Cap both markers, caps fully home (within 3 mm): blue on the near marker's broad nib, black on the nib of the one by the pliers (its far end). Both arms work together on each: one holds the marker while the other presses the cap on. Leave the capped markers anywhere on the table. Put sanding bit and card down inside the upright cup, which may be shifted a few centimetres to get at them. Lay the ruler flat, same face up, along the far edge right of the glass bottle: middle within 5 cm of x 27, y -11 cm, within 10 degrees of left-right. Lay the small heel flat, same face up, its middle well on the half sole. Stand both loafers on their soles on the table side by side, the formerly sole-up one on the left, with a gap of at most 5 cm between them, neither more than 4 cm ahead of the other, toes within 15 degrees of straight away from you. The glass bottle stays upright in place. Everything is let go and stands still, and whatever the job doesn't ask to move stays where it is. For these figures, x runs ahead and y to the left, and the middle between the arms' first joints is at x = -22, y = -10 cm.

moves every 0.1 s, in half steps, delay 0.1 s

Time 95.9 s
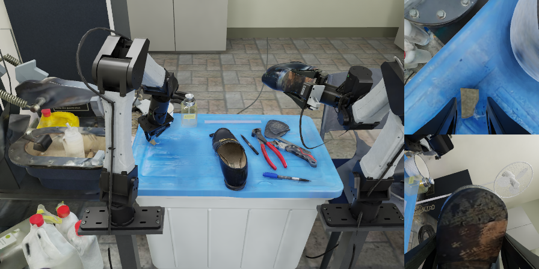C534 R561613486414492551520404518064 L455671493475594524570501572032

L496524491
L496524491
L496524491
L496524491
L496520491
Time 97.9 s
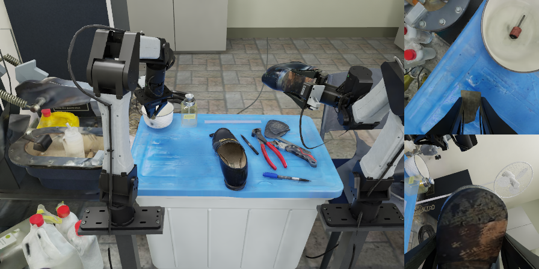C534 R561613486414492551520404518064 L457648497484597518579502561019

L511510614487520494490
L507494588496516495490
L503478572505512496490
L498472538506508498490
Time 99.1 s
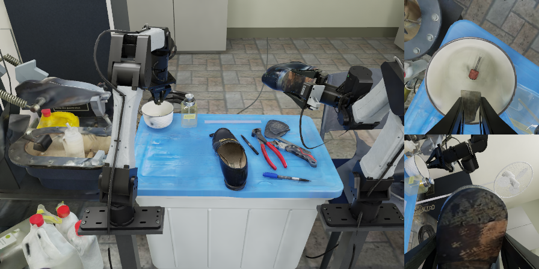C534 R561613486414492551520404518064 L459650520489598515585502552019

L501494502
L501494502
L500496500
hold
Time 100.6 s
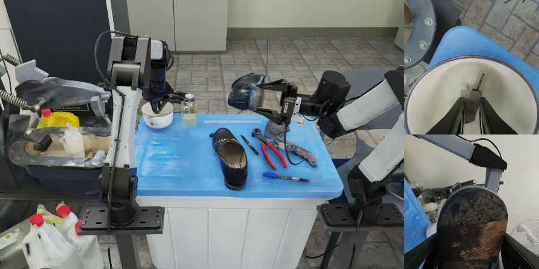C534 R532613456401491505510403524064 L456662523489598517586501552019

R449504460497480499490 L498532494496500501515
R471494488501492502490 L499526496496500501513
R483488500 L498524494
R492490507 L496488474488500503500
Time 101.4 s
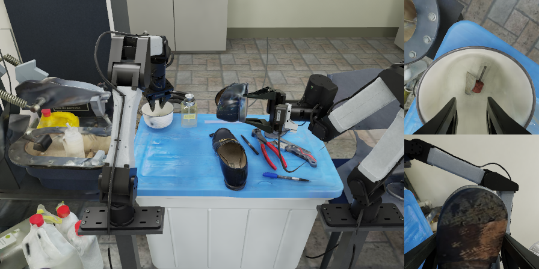C534 R524614448401492492506404527064 L457656522492599514586500551032

R496494501 L592348429509522404515
L605362402513526393518
L611380400518528389511
L617408395521530390517
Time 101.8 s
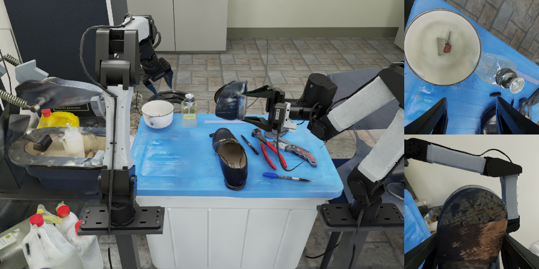C534 R524613448401491493507404526064 L466636512532593518582464545054

L617418399523532392512
L613418399527530395517
L607410401531528395512
L602398401532526403515
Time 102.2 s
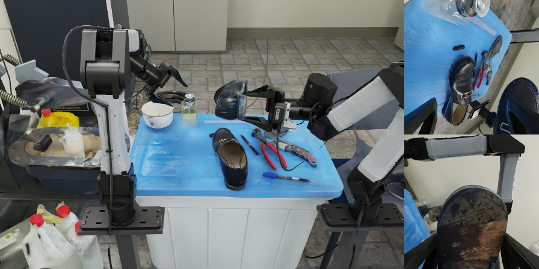C534 R524613448401491493507404526064 L481631493574566515558427536076

L601388402531522410510
L595386404527520422511
L589390400524520430507
L565422416507516448507
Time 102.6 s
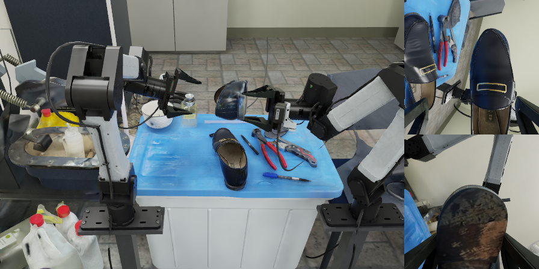C534 R524613448401491493507404526064 L494623475594532514527407526093

L548454427493514462500
L528468452493512477500
L516468476499510486500
L509466490506506489500
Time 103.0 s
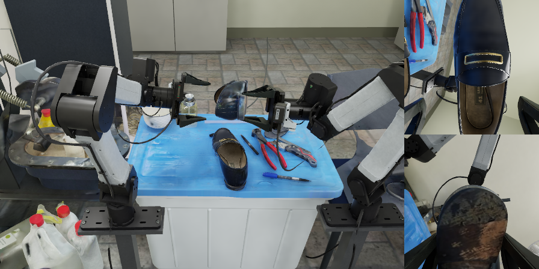C534 R524613448401491493507404526064 L501620465598516510513405530097

L507472491508506493500
L506478489508506493500
L505482485507508495500
L506486487507506495500
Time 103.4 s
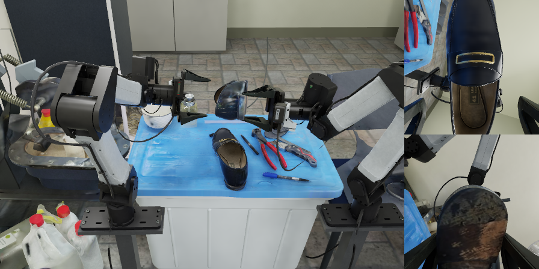C534 R524613448401491493507404526064 L501617466599514509510405529097

L503492490504504499500
L502496495
hold
hold
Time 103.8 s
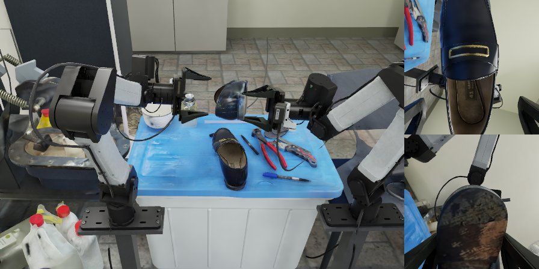C534 R524613448401491493507404526064 L502616464599512507510404527097

hold
L520498507504494499500
L542494513508490499500
L559498509506488500500
L565502511502486499500
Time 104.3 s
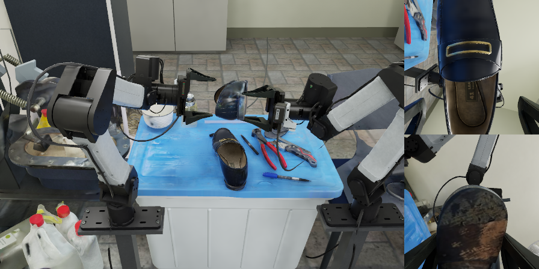C534 R524613448401491493507404526064 L506615463599512506510404525097

L560508510497488499500
L558514509496488500500
L546512507496490500500
L538510504496490501500
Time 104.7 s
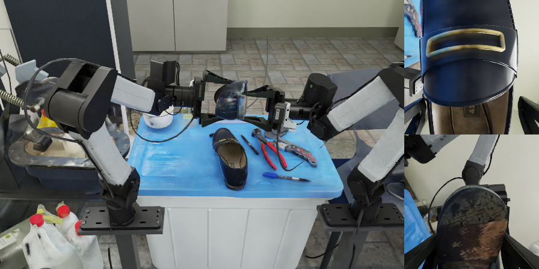C534 R524613448401491493507404526064 L517616460599512505510404525097

L525508507498492501500
L518508508498494501500
L509508512498492501460
L505508513498492501460
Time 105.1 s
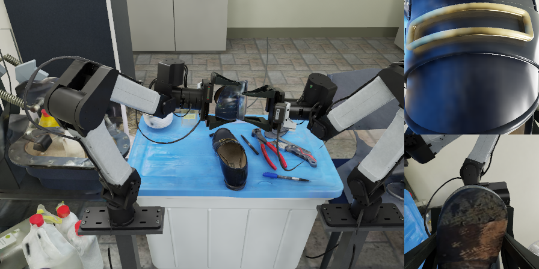C534 R524613448401491493507404526064 L521616458599512504511404526089

L502504516500492500460
L503504514500494500460
L503504514500494500460
L503504514500494500490
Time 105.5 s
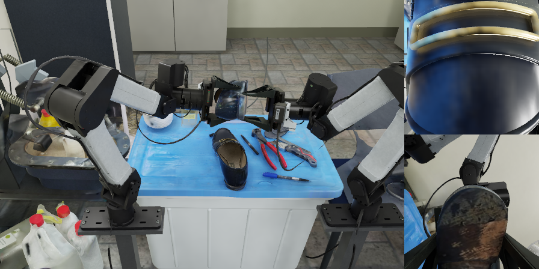C534 R524613448401491493507404526064 L522617458599512504511404526080

L503504514500494500490
L503504512
L500502511
L499500509
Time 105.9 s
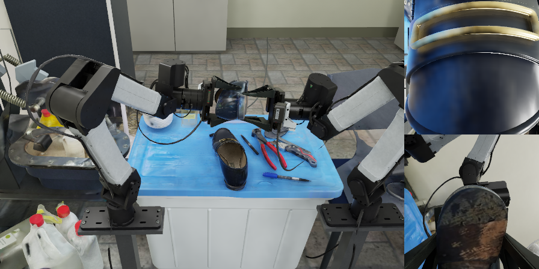C534 R524614449401491493507404526064 L522617458599512504511404527080

L499500509
L501500508
L501500508
R500498496 L500500506
R500498496 L500500506
R500498494 L500498504
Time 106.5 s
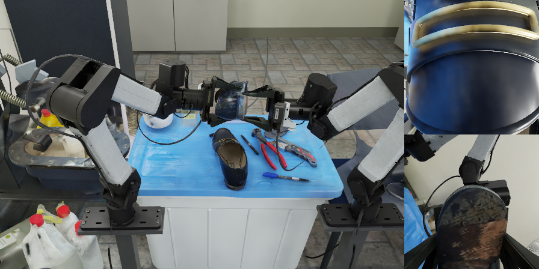C534 R524614449401491494507404527064 L522617459599513505511404527080

R500498496 L500498504
R500496496
R500496496
R500496496
R500496496
R500496496
R500496496
R500496496
R500496496
R500496496503498501526
R500496496503498501526
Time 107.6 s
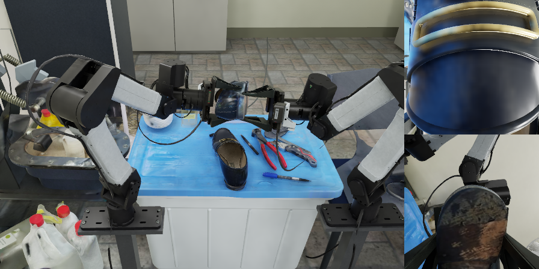C534 R524614449401491494507404527065 L522618459599513506511404527080

R500498496500498500523
R503518507489502494500 L498486490505506496490
R504520509489502494500 L499484486507508495490
R504520509488504492500 L499484486507510495490
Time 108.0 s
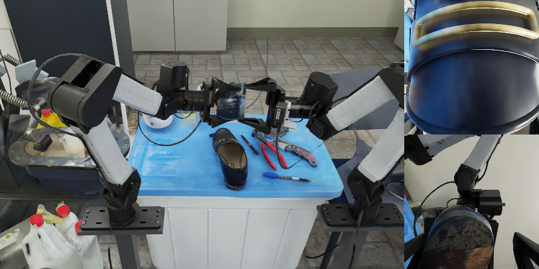C534 R523611447401488490509403521089 L522619461598515511511405530080

R502520510486504493500 L499484486507510495490
R528520506484502493500 L499484486507510495490
R556522506484504493500 L500484485505508496490
R562542531460526490494 L475530465495508526490
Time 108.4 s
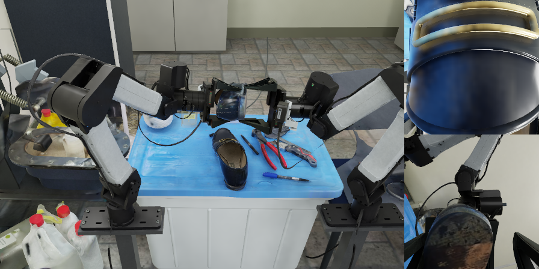C534 R525611448401489491509403523090 L522619460599514509511405529080

R550562549435544489494 L447574448487506555490
R530588564412558486489 L422580445494502576490
R522608575398568483492 L408568453504498585490
R519614574396572481489 L404556470517496586490
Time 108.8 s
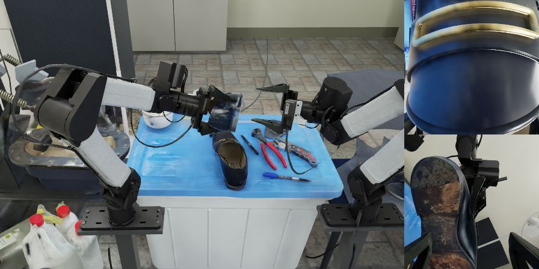C534 R533615454401492513513410542079 L516624453594534505531409528080

R520620567396570481493 L402552475524496587490
R525622563397570481489 L402562486522496588490
R527624558397570481492 L401566490520494589490
R527610552402568481488 L405568493520492589490
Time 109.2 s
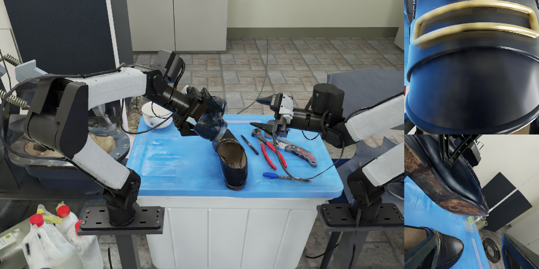C534 R534627462410511542526436572065 L504629451575564514562423517080

R525594551405568484492 L405566493520492589490
R526586548408568485489 L408558502525492585490
R525594542405566484492 L408550513529490583490
R526596533405564482489 L419554519528488581490
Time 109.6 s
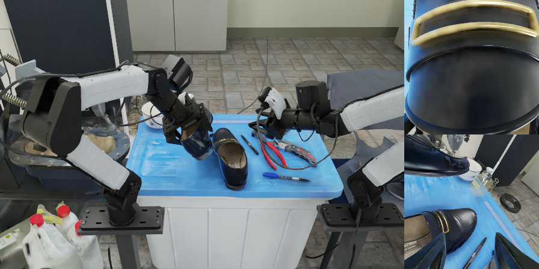C534 R536637470427537557548468582050 L494639448547586521586450508080

R526594526405562482492 L426564521524486581490
R526588522405564484489 L454582536517486575490
R530588520406564481492 L472594548512484568490
R526580526410564484489 L479580545510486556490
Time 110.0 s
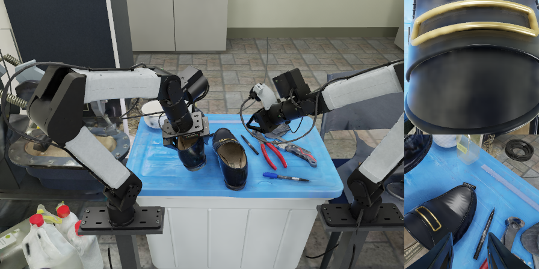C534 R536645477446565553569499572035 L491648450520594529598479501080

R523572530412562486492 L480560536509488544490
R515566533429552490492 L474528526510486530490
R510564530445542492495 L469510519510486524490
R512570508461526494500 L467502513509486522490
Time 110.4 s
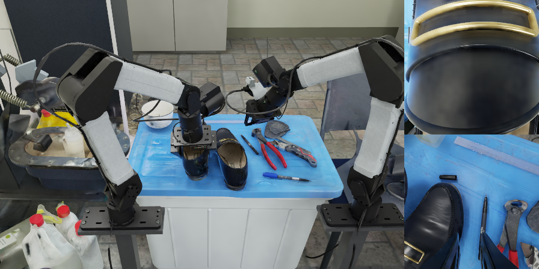C534 R535652487463583541587517546023 L493658453507596529600493500080

R512574493474514495500 L466500512508486520490
R512556482481506497500 L465502510506486521490
R510542483488502496500 L464502508506486521490
R507534486490500496500 L466500507506488519490
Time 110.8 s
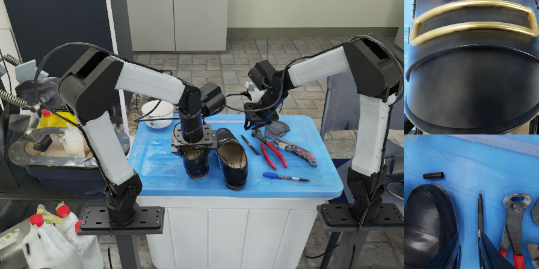C534 R536657488466587535591520537022 L493658454505595530600494502080

R508534488490500496500 L470496506505492517490
R510534487490500496500 L477494507505494513490
R510532487490500496500 L485496506504496509490
R508528488492500497500 L490500502
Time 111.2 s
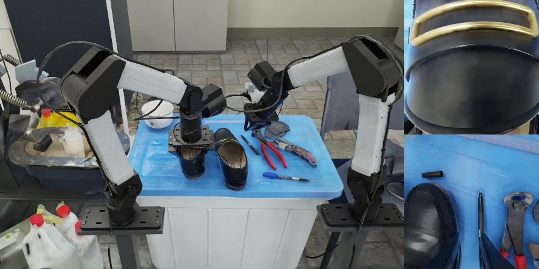C534 R536659488467588534591520536022 L489658455498595532600500506080

R507518491495500498500 L496502500
R504508494
hold
hold
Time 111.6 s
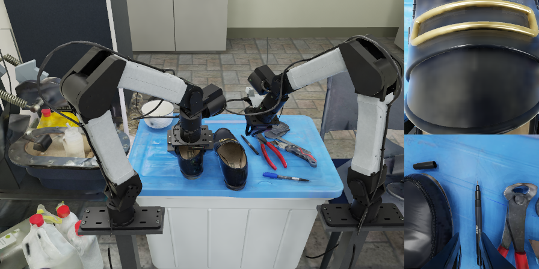C534 R537662486468589531591520536022 L488658455495594533600503507080

hold
R499512507503498501500 L505510502501502497490
R496522517506496504500 L509518505502502495490
R500536517 L508528503
R501540514503496501500 L502536499
R500534511 L496536495498502501490
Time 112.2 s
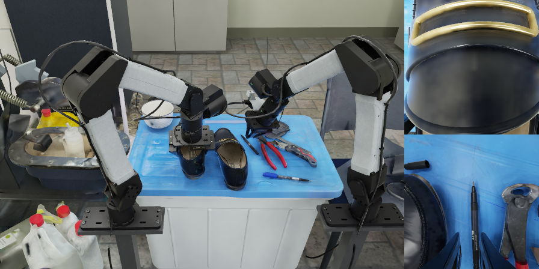C534 R538666488467589531591521535022 L490659456497594534600501507080

R497528508504494500500 L495532493
R495522504504494500500 L496524495496502501490
R496518500502496499500 L495518493
R493512499 L495516493498502501519
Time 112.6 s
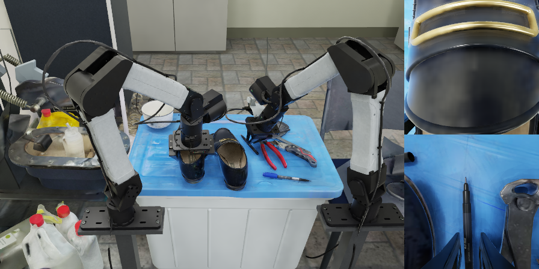C534 R538672488467589531591521535022 L489662456496594533600502507080

R494510496 L495514493498502501519
R494506496 L495514493498502501517
R497504497 L491516484492502501500
R497504499 L471482466483502511500
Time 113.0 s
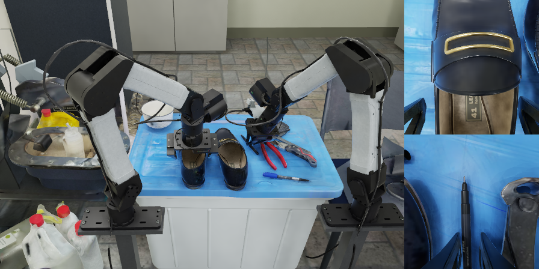C534 R538673488467589531591521535022 L490662457497593537600501507097

R497504499 L455448451475502519500
R497502499 L459394452477520513494
R499504498 L472356457482540503494
R499504496 L485352474487568494484
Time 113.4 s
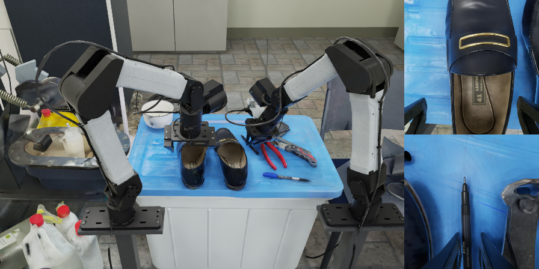C534 R538673488467589532591522535022 L488651455495594534600504503094

R499504496 L495366487490586491487
R499504496499498496478 L514414535493594494480
R500504496499498496478 L538452573493600494486
R499500498499498498492 L557490611496598495480
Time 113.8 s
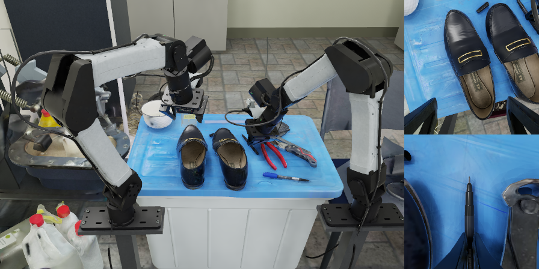C534 R538673488467589532591522535009 L487628460512593535596499471070

R499500496499498498492 L570508631498598494487
R499500498499498498492 L576534631504594490483
R501500497 L577550627509588486489
R507482486493498494492 L569588602507582486484
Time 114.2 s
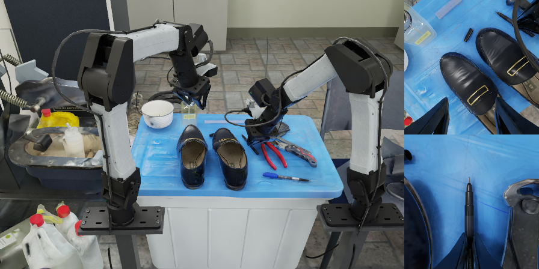C534 R538673488467589532591521536009 L494632483522594525577499436047

R514464475488496492492 L564612589507576486490
R511440457477472507492 L552616570504564488488
R505418442471448525492 L543608560499556487493
R510402440468432539492 L536578546499542487493
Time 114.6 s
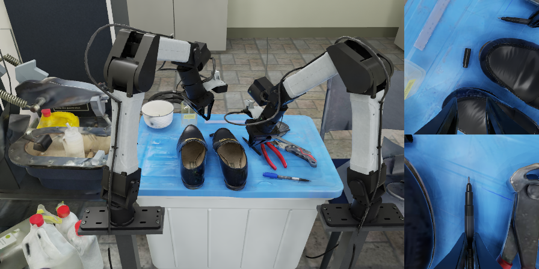C534 R539671483467592521589522541009 L500652496528595515552498415029

R519398445467426546492 L529552536499530487500
R525402445467424548492 L523522519499520487500
R528408441467422546492 L519504510499514487500
R525426454471430540492 L515498505497508486500
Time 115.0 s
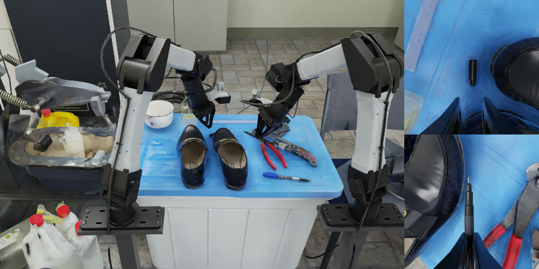C534 R543659479449586494567544560009 L503661501529595511541498409025

R522442463475438534492 L511500500495506487500
R514456477485454527492 L510502498495504487500
R509462490492468523492 L510502498496504489500
R505468491497482519492 L510502498496502491500
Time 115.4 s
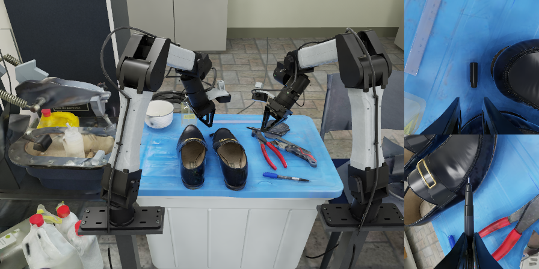C534 R546653479444578471541556572009 L503661501531594511539498408025

R501472493497492514492 L509504496495502493500
R501476491496498510492 L506502498
R500478494495502509492
R500478496495502509492
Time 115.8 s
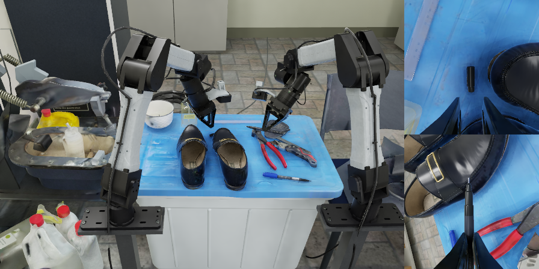C534 R547652478444576467534557574009 L505662501535593509538495408025

R499478498495504509492
R500480500497504508492
R498486501498502505492
R499490498
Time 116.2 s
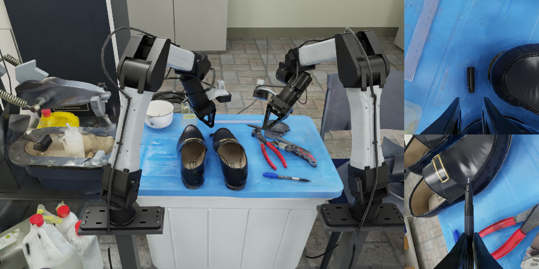C534 R547651478441574466534560573009 L505661501535593509538495408025

R498492501
hold
hold
hold
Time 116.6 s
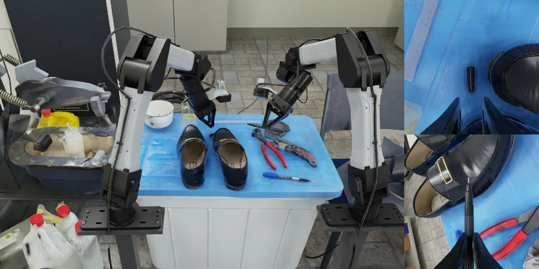C534 R546650478441573466533561572009 L505661501535593509538494408025

hold
L509514507502500499500
L521526515506498498500
L527540515
L529548512
L523548504501498502500
